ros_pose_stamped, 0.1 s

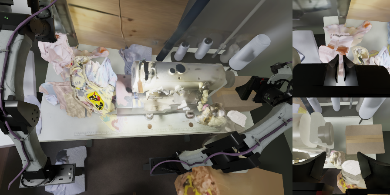R 272 -557 309, 83 -1 -55, -2 -100 -1, 87. L 528 250 256, 68 -5 -73, -7 -100 0, 9. Camera 3 -3 852, 38 -19 -90, -8 -98 17
right_pose: {position: {x: 0.2715, y: -0.5573, z: 0.3088}, orientation: {x: -0.881, y: 0.011, z: -0.473, w: 0.000}}
right_gripper: {position: 0.0870}
left_pose: {position: {x: 0.5282, y: 0.2495, z: 0.2562}, orientation: {x: 0.930, y: -0.034, z: 0.366, w: 0.013}}
left_gripper: {position: 0.0094}

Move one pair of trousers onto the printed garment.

right_pose: {position: {x: 0.2716, y: -0.5571, z: 0.3089}, orientation: {x: -0.881, y: 0.011, z: -0.473, w: 0.001}}
left_pose: {position: {x: 0.5546, y: 0.2495, z: 0.2093}, orientation: {x: 0.934, y: -0.039, z: 0.354, w: 0.012}}
left_gripper: {position: 0.0000}
